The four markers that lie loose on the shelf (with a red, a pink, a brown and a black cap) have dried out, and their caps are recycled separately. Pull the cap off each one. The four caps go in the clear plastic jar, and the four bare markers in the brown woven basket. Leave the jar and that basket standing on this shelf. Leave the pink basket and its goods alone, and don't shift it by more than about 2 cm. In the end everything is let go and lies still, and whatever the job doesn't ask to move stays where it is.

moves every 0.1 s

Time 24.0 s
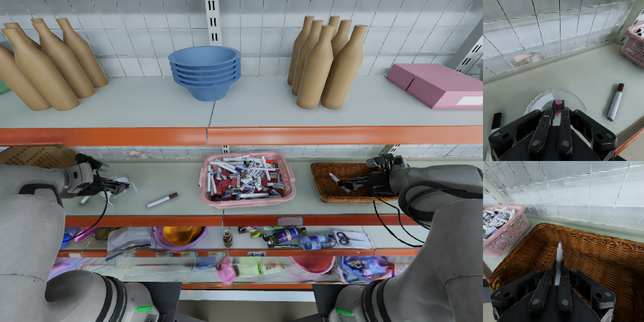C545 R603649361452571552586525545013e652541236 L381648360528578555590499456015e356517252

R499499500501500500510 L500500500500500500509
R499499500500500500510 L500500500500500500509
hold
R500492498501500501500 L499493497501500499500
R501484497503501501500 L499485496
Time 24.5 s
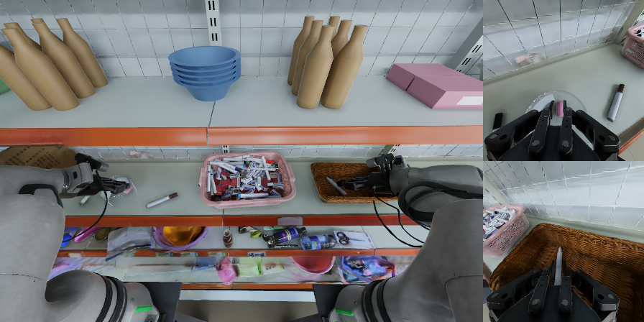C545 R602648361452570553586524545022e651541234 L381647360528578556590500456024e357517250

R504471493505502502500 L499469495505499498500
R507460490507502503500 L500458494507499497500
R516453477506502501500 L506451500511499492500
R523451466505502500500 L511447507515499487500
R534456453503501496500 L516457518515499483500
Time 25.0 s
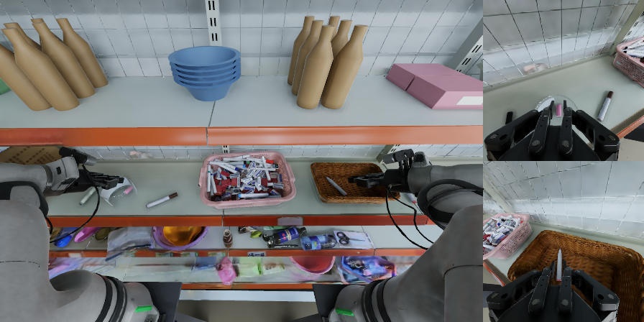C545 R609636355456568558588521542022e644538218 L381634358530573562591497459024e360518234

R541462445501501493500 L519465526515500481500
R548475441499502488500 L517475528513501483500
R552487441496502485500 L514481528510502486500
R556504447494504483500e451477468 L506486522507502491500
R560517453491505482500e468472490 L500490516505501494500
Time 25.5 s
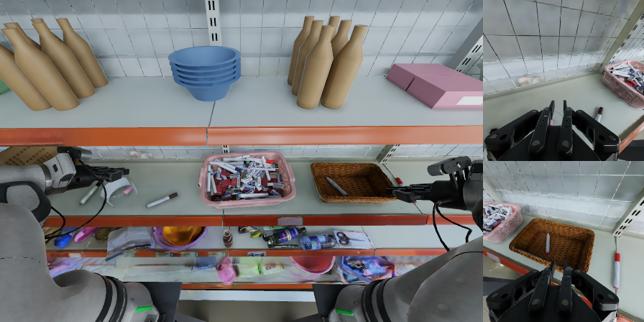C545 R631630336473575560594506534022e624532196 L387628363540561568590488458024e356533222

R565527469491508483500 L497492511504501496500e495527489
R572532483491512485500 L496494509503501498500
R573532505492516490500 L496495507
R573530521493517494500 L495495506
R566523535494517498500e551492566 L496495506
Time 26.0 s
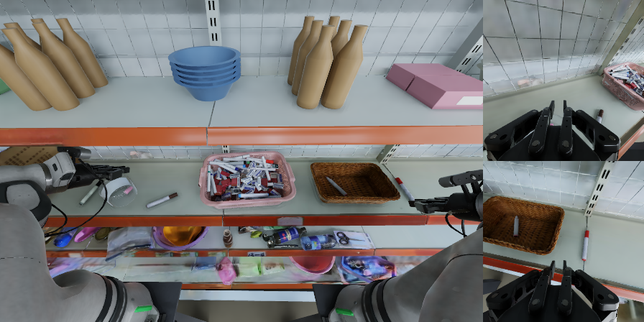C545 R652639331493582557598495519022e627525204 L387628365542559569589487457024e355536222

R560516542495516501500 L497495505
R550510539497515502500 L498496503
R542508534499513502500 L499497500
R532506524500510502500 L500499498
R525505517500508502500 L500500498e501503496
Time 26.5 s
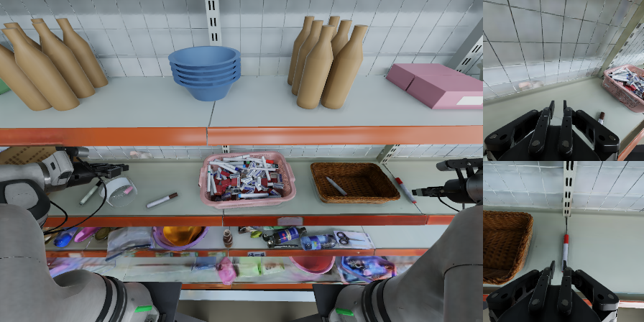C545 R669644345501584554600498501022e641525223 L386627366543557570589487456024e355540220

R517503510501505502500 L501500498e501502497
R512503506501504501500
R508503503
R506502503
R506501503
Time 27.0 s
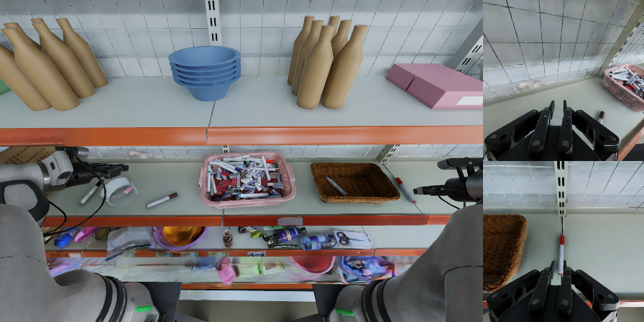C545 R671644346502584554600498498022e642526225 L387626366542557570589487457024e355540219

R506501504
R505501504
R503501503
R502501502
hold
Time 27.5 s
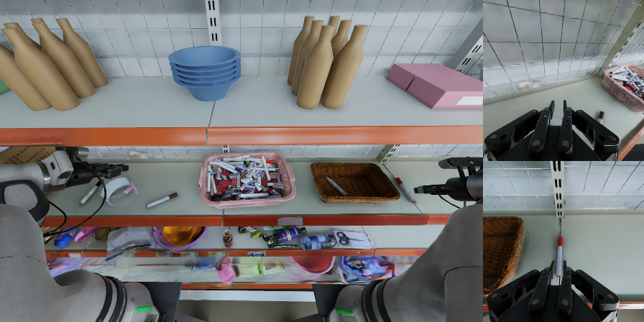C545 R673644348503584555600499497022e643527225 L387626366542558570589487457024e355540219

hold
hold
hold
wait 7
R499507502499499500523
R499513505499499500523
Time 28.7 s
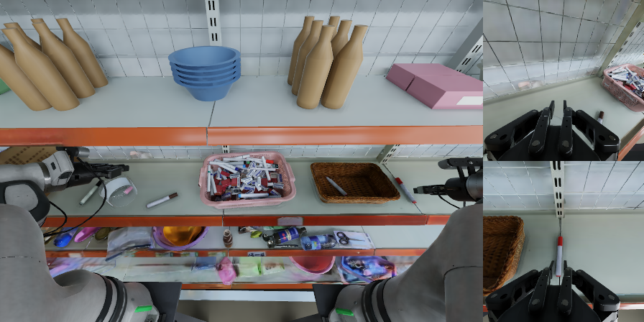C545 R672645347503584554600499497029e643528225 L387627366543558570589487457024e355540219

R498521510499499501521
R498526514500500502511
R499525516
R500522516
R501516514
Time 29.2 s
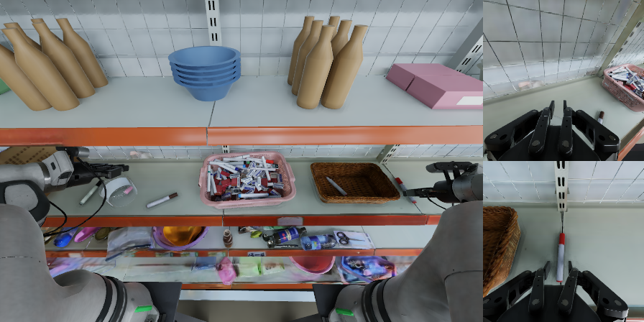C545 R671654350501586551600499499045e647532230 L387627366542558570589487457024e355540219

R502511512
R502505509
R502501507
R502500505
R501500504
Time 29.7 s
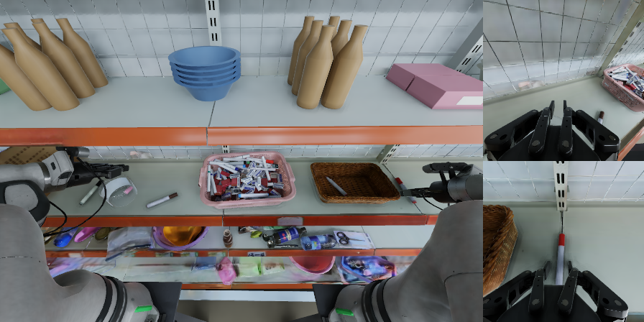C545 R671656352501585552600500499045e649534231 L387627366542558570589487457024e355540220

R501500504
R501500504
R501500503
hold
hold
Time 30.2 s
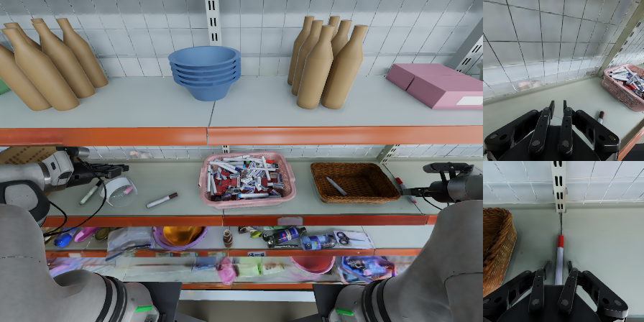C545 R672656353501584554600500498045e649535232 L387627366542558570589487457024e355540220

hold
hold
hold
R499501499499499500460 L499500500500499500522
R499501499499499500460 L499500500500499500522
R499501499499499500460 L500500500500499500520
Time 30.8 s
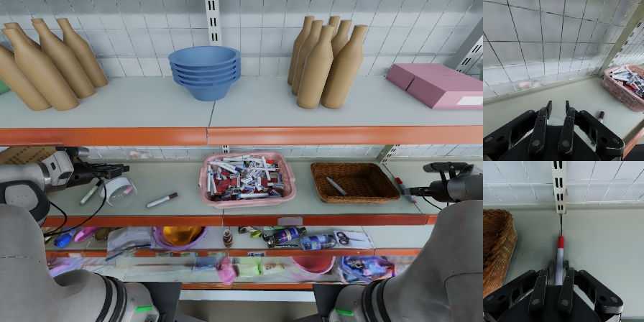C545 R672655353501584554600500498028e649535232 L387627366542558570589487457040e355540220

R500502498499499500467 L500500500500500500511
R500502497498499500476
R501503497498499500486
R500495496499499500487 L505501501499500498500
R500487494500500500487 L510502501498501497500
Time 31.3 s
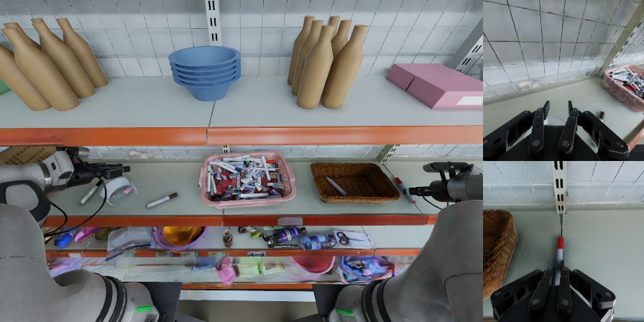C545 R672655353501584555600500498013e649535231 L387627366542557570589486457047e354541220

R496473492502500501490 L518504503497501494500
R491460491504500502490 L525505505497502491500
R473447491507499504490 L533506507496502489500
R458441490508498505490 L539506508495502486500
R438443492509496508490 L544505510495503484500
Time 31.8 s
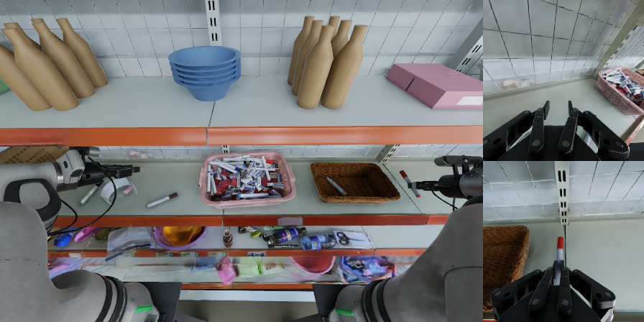C545 R667642353497579561600505498011e644533223 L397630367549557566587477456047e352542225

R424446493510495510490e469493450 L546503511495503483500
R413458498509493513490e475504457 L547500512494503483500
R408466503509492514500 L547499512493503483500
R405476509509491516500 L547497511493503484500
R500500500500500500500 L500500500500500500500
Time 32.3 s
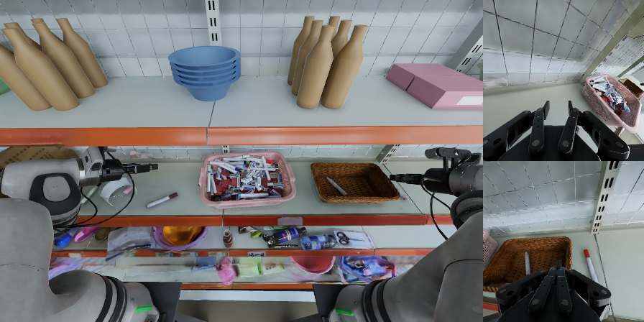C545 R640631354482572567598519506000e638532212 L413630371560553560580460454047e347546234

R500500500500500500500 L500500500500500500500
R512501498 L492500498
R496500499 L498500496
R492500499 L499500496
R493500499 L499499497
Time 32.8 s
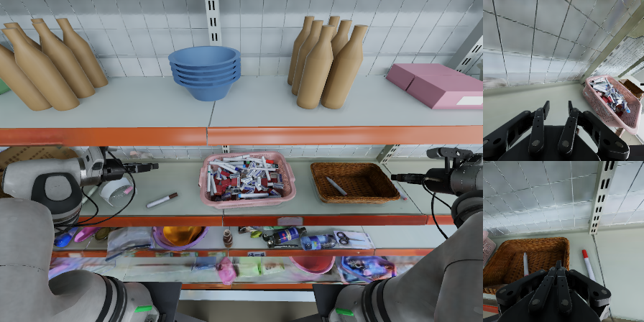C545 R643631354484572568598518505000e639533212 L412630371560553560580461455047e347546235

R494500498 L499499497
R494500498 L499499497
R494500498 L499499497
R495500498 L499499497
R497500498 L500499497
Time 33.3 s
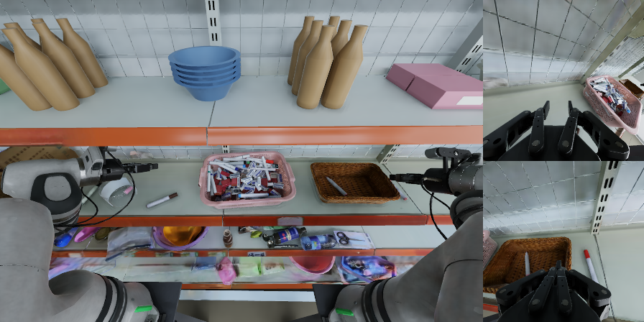C545 R641631354483572567598518506000e639533212 L412630371560553561580461455047e347546234

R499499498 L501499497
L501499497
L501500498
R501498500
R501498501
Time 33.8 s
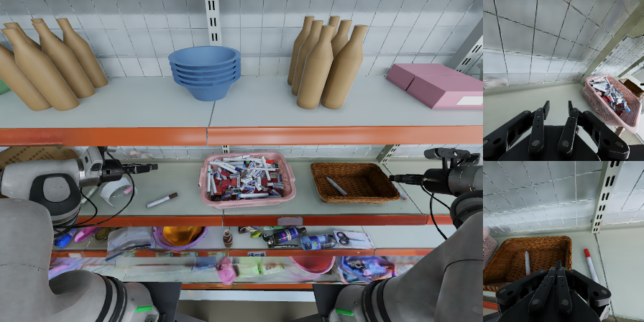C545 R641632353483573567598518506000e638532212 L412630370560553561580461455047e347546234

R501498501
R501498501
R508498499501500499540 L507500503498501498500
R516498498500500497540 L514500506497501496500
R531499496500499494540 L526500510495502492500
R544500494499498492534 L537499514493502489500
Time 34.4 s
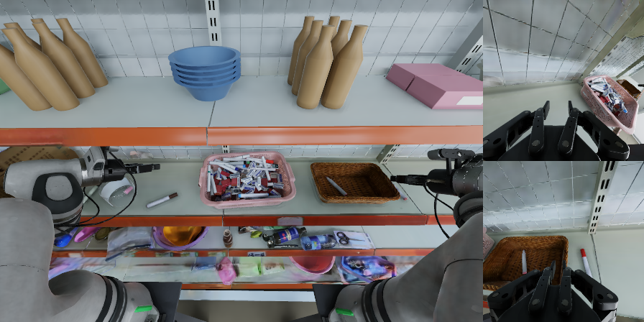C545 R645631352486573567599514506025e638532212 L416630370562552559579457455047e347546236

R550510494496496490525 L540497516492502488500
R551518495495494490516 L539495518492502488500
R539526499494493492507 L530494518494501489500
R528531504494492494500 L521495516496500491500
R516530507495493496500 L512496513497499493500
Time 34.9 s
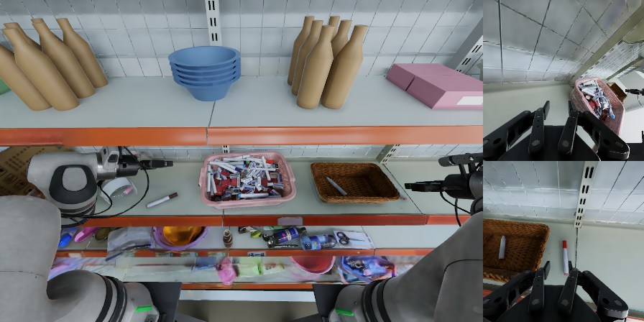C545 R661637348492579560599501512046e639532212 L428629373568551552573447456047e345546245

R509527508497494498500 L506497511498498494500
R506519507498496499500 L503497510499498495500
R505513505 L502497510500499496500
R504509504 L502497510500499496500
R504508504 L502497510500499496500
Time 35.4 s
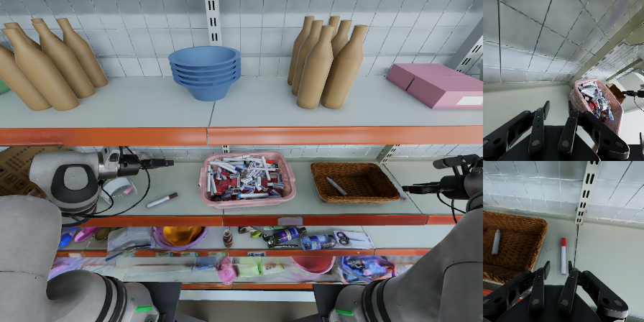C545 R662641349491581558599500516046e641534216 L428629373569550552572445457047e344547246

R503507504 L503498509500499496500
R503506505 L503499506
R501504504 L502500503
R501502503
L500502499
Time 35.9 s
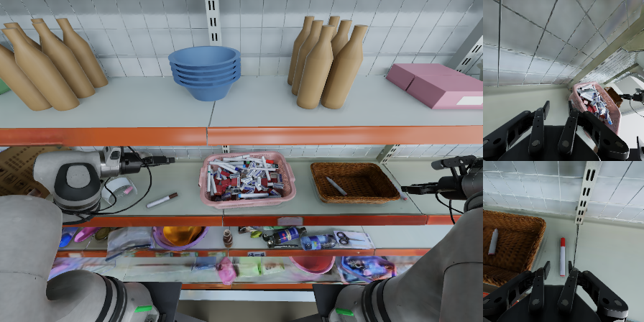C545 R663643350490581558599501517046e643537216 L429628376570548553570443458047e343551247

L499502498
L499502497
L499502497
L499502497
L499502497
L499502498
L499501498
L499501498
hold
R500506502
R499514506
R499522510
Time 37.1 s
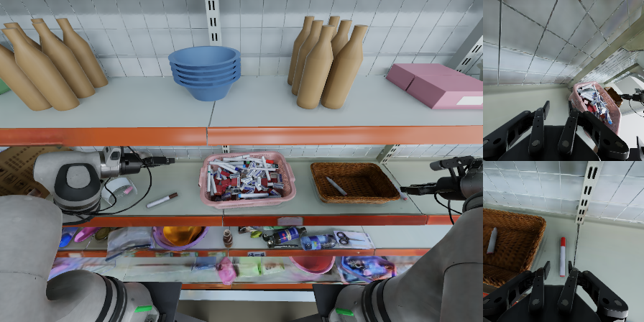C545 R662645350490581557598500518046e644538217 L429629376570548553570443458047e343551247

R500528515
R501526518
R502523519
R502517517502502501500
R503513514503502502500
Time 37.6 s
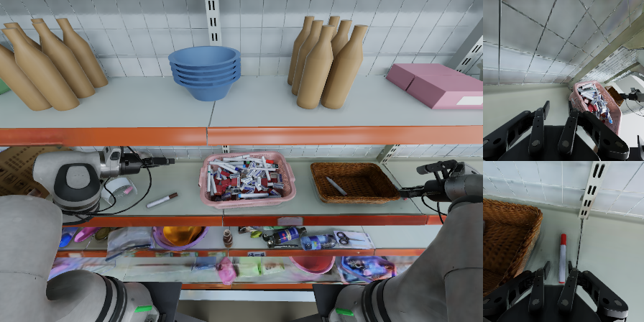C545 R662654353490583555598499520046e648540224 L429629375570548552571443458047e344550247

R503507511503503502500
R502504509503503502500
R502502508503503502500
R501501507503503502500
R501500507503503502500
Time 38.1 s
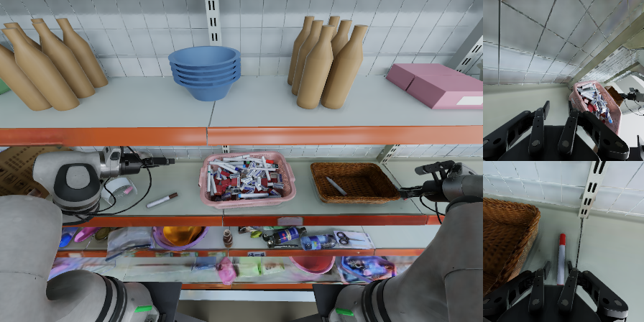C545 R662656354490583555598499520046e649542225 L429629375570548552571443458047e344550247

R501500507503503502500
R500501506502502501500
R500501505
R500500503
hold
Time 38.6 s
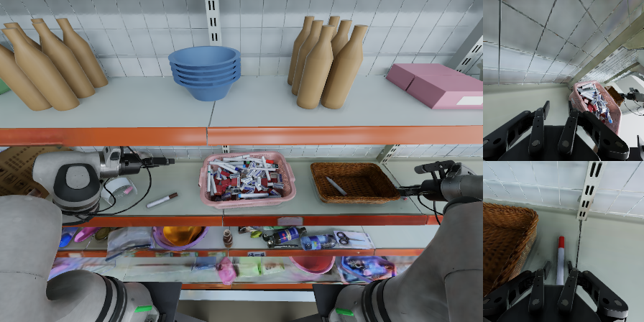C545 R662656356490581557598500518046e650544225 L429629375570548552571443458047e344550246

hold
hold
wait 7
R500500498500500500460
R500500499500500500460
R500501498500500500460
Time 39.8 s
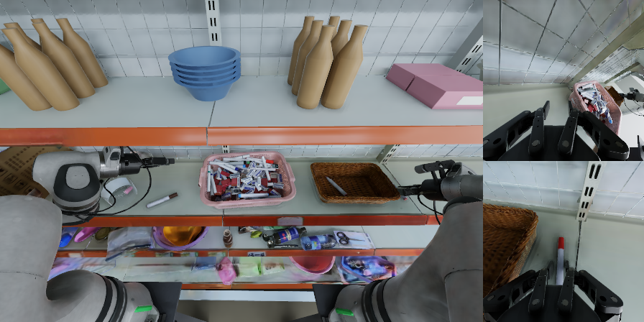C545 R662655357490581558598500517029e650544226 L429629375570548553571443458047e344550246

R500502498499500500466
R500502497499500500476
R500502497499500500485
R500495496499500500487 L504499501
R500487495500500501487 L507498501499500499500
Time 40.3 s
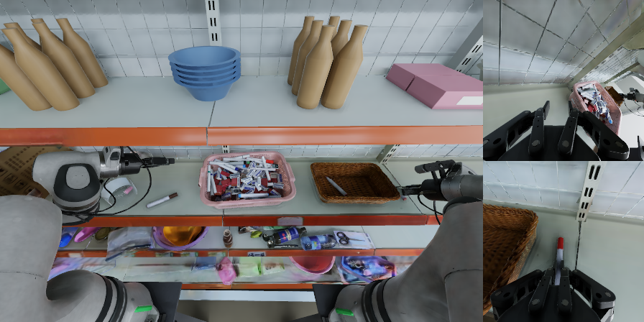C545 R663655357490581558599500517013e649544225 L429629375570548553571443458047e344550247

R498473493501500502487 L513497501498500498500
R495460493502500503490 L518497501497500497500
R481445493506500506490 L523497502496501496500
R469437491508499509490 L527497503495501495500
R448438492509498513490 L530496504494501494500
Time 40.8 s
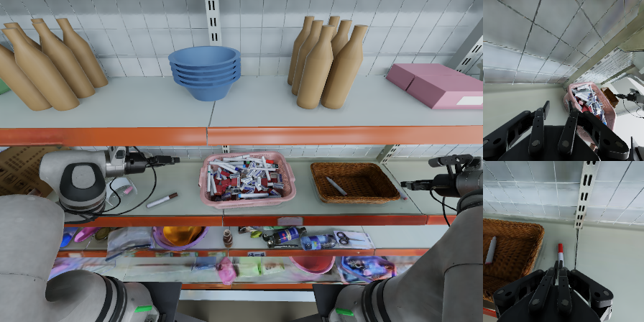C545 R661642355487577562599505514003e644542216 L436627375572547551568439459047e343550250

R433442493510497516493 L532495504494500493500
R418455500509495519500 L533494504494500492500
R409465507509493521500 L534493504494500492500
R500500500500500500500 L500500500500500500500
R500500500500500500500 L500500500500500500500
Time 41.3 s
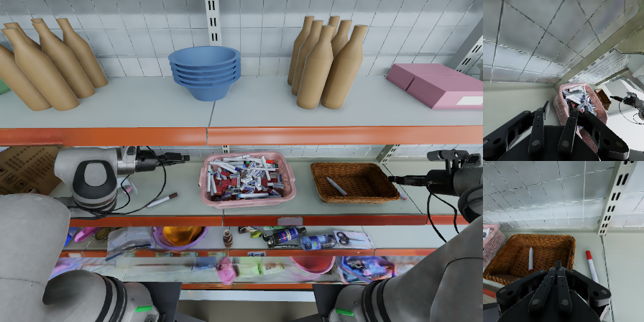C545 R642633352475572565597519516000e638542206 L445625375575545548564434461047e343550257

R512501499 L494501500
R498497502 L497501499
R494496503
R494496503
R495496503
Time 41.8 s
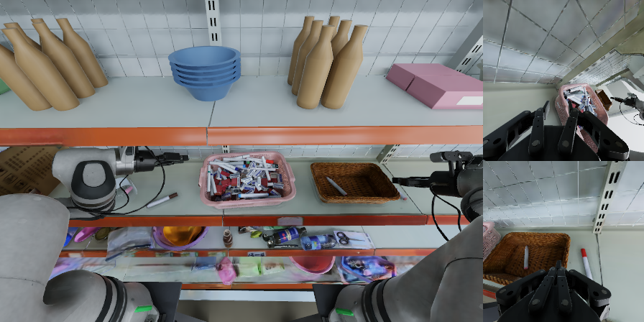C545 R644633352476572565597518515000e638541207 L444625375575545549565434461047e343550256

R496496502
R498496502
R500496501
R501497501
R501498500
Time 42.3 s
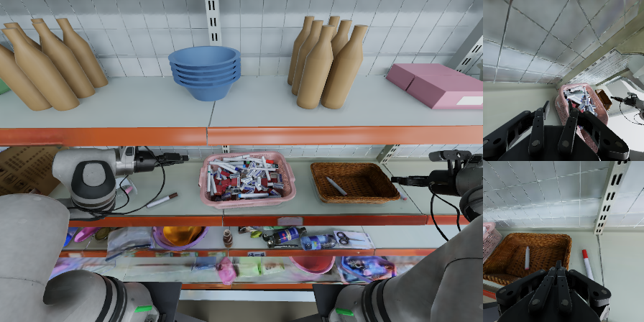C545 R643633353476572565597518516000e638541207 L444626375575545549565434461047e343550256

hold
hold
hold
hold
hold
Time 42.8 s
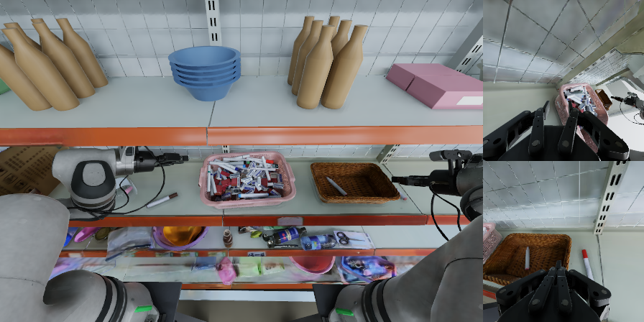C545 R643633353476572565597518515000e638540207 L444626375575545549565434461047e343550256

hold
hold
hold
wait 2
R507498499500500499540 L503500502498501498500
R514497498500500497540 L506501504497502497500
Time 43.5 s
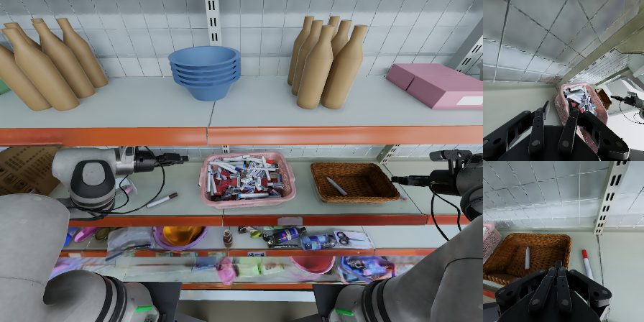C545 R643632353476572565597518516006e638540207 L444626374575545548564434461047e343550256

R529497496500500494540 L509500506496503495500
R543498494499500492535 L511500510495504493500
R549508494497499490526 L511498512496503493500
R549519494495497489517 L511497513497502493500
R538528496493496490507 L510497513498501494500
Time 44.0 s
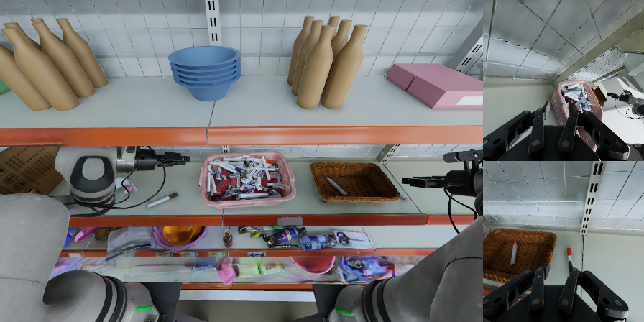C545 R657632351484574565598507516046e638540207 L446626374579545542560430462047e343551257

R527536500492495491500 L508498512499500495500
R517535501493495492500 L506499511499500495500
R512531502494495493500 L505499510499499496500
R510521501496497495500 L505499510499499496500
R510515499497499496500 L505499509500499497500
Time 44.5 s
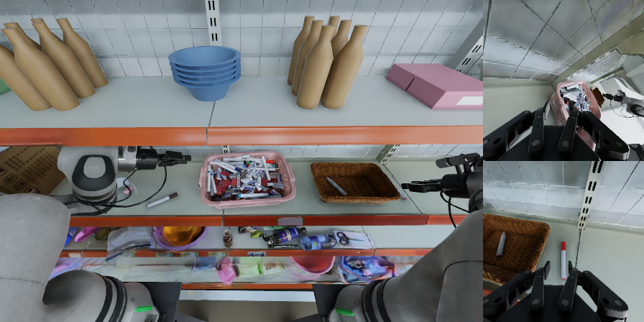C545 R661640351485578560598503521046e642540212 L447626375580544541559428462047e343553258

R509511498498499497500 L504499508
R508509498498500497500 L503500506
R506509498498500497500 L501501504
R506509498498500498500
R505507499 L499502499
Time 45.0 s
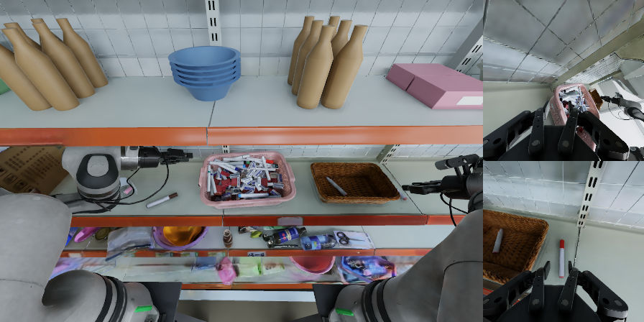C545 R663642350486579559598501522046e642540213 L448625377581542542557427463047e342556259

R503504501 L499502498
R501502502 L499502498
L499501498
L499501498
hold
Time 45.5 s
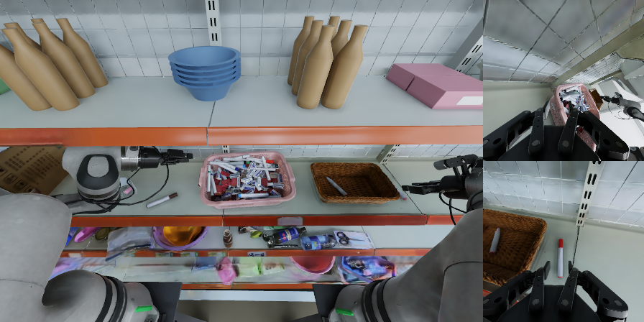C545 R663643351487580559598500521046e643540214 L448626377581542542557427463047e342556259

hold
hold
hold
R499507503
R498514506
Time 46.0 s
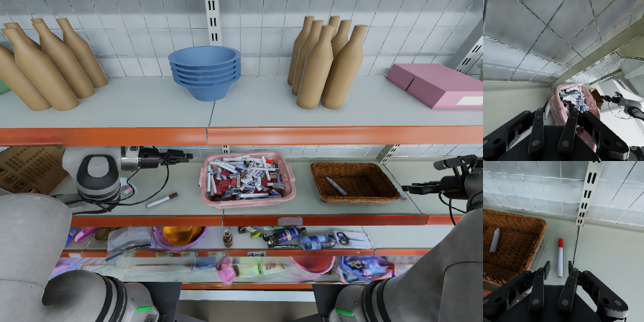C545 R663644351487580558598501521046e643541215 L448626377581542542557427462047e342556259

R497522511500499500500
R497526516
R497524519
R498521519
R500515516
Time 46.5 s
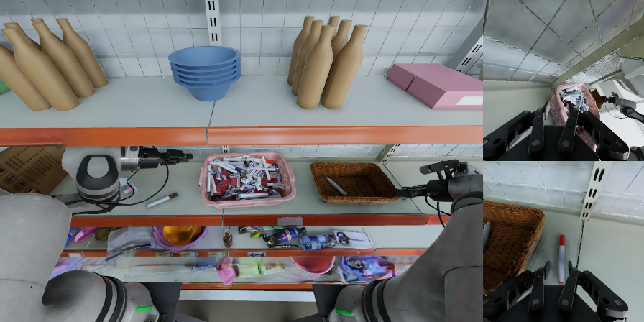C545 R661653354486582556597501522046e648543221 L448626377581542542557427462047e342556259

R501511513503500500500
R502505510503500500500
R503501508503501500500
R502499506503501500500
R502499505
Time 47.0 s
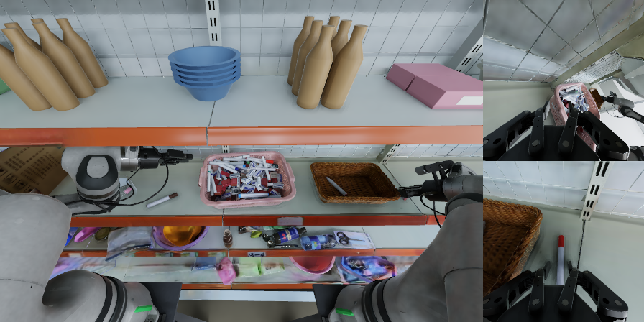C545 R661656355486582556597501522046e649545223 L448626376581542542557427462047e342556259

R501499505
R501499505
R501499504
R501499503
R500499502
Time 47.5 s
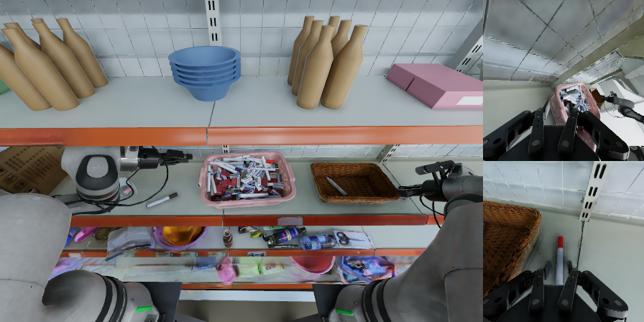C545 R662655356487581558598501522046e649546223 L448626376580542542558428462047e342555259

hold
hold
hold
hold
R500499500500500500460
R500499500500500500460
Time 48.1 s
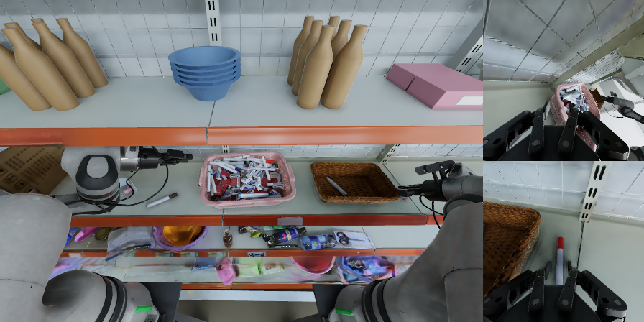C545 R662655357487580558598500522038e649547223 L448626377580542542558428462047e342555259

R500499500500500500460
R500500499499500500466
R500501498499500500476
R500501498499500500485
R500501498499500500486
R500501498499500500486
hold
R500501498
R500501498
R500501498
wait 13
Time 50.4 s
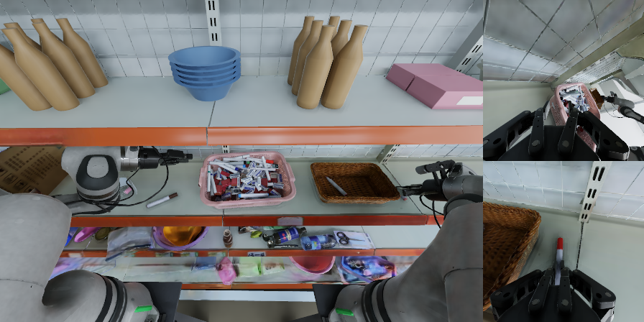C545 R662655357487580558598500521014e649546223 L448626377580542542558427462047e342555259

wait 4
R499493498 L501499500499500499500
R500485497501499500490 L503498500
R499474496 L505497499498500499500
R499464496503500502490 L506497498
R494452498507500504490 L509495498497500498500
R489443498510500505490 L510494497497500497500
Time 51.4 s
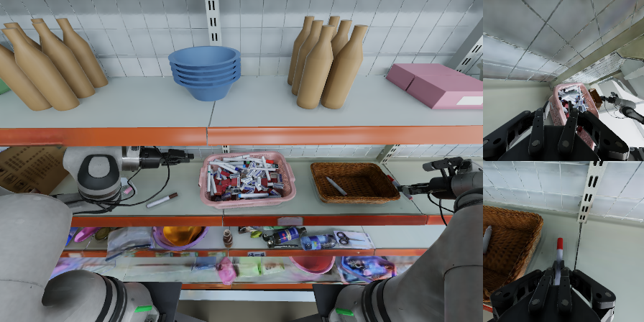C545 R662648354486581557598503521014e646543218 L450625376581542541557426464047e342555260

R475440499513499508490 L512493497496499497500
R463440500514498510490 L513492497496499496500
R444445505515496514490 L515491496496499496500
R429450511516495516490 L516491496495499495500
R418459518515494518490 L516492496495499495500
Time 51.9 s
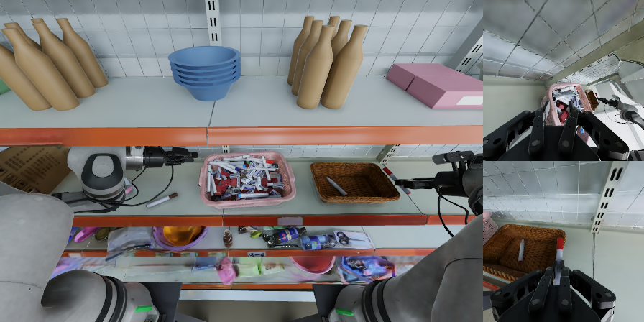C545 R646635351474574562596515523014e639543207 L455623375582541540554422468047e342555263

R412465523515493518490 L516492497495499495500
R411471525513493518490 L516493497496499496500
R411475526512493519490 L516492497496499496500
R412479525510494519490e513541507 L517493497496498496500
R412480527509494520490e518541515 L517493496496498496500
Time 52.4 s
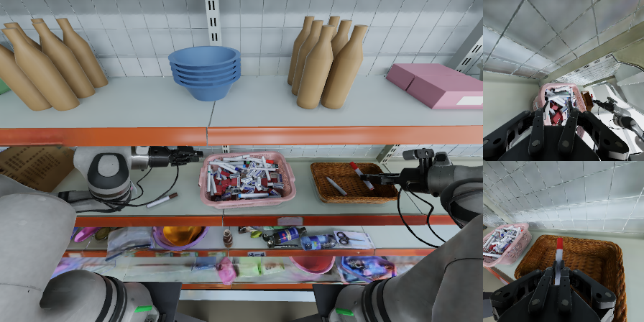C545 R611631355452564560588532535014e641550207 L461621375583539539551418473047e343555266

R413480527508495519490 L518494495497499496500
R413480528508495518490 L519496495497499496500
R413479526507494517490 L520496494497499496500
R414478524505494516490 L521496494497498496500
R414476522504494516490 L522496492498498495500
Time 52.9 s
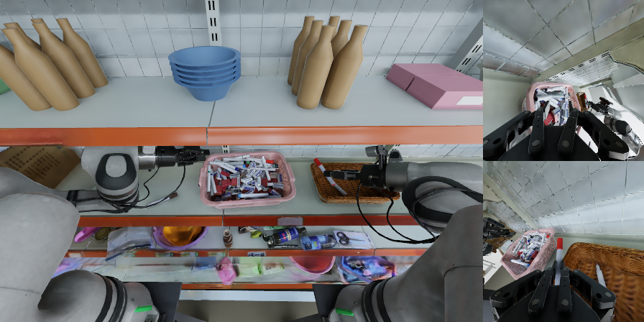C545 R577630359434553553575548545014e650557221 L468619373585536539548416475047e343555271

R415475520503494515490 L522497491498498495500
R414474516502493515490 L522496490498498494500
R414473514502493515490 L522494490499498493500
R413474510502493515490 L522492489499498492500
R413475507501493515490e506519580 L523491488500498491500
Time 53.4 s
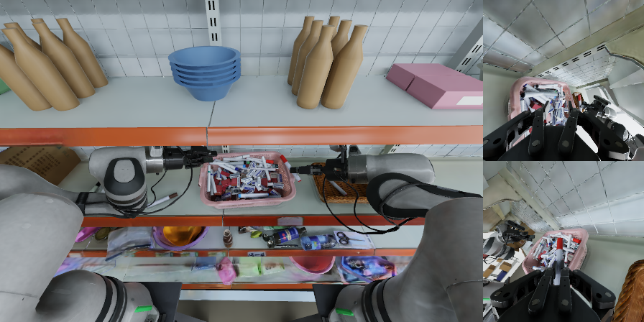C545 R543625359420545540560560553014e657560247 L475617370586533540544413477047e344557276

R415477505501493515490 L523489487500497489500
R417479504501493515490 L523488486501497488500
R424481504501494515490 L521488486501498488500
R431483504501496515490 L520487487502498488500
R443484506501498514490 L516487490503498490500
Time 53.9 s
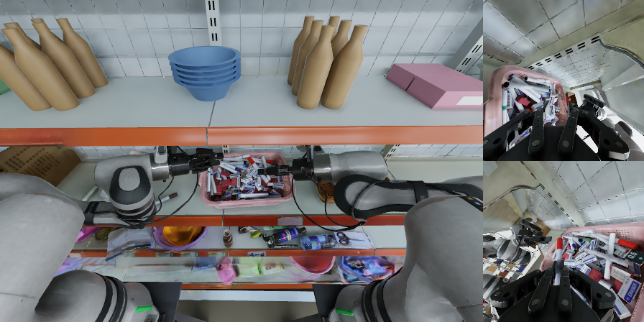C545 R513622354411537526545569558014e655563275 L482615365587525542536409480047e344563277

R452484507501499513490 L514488491504499491500
R466484509502501511490 L511489493504499492500
R476484511502502510490 L508490495504499493500
R486485513502504509490 L505490498504499495500
R493486514502505508490 L503491499504499496500
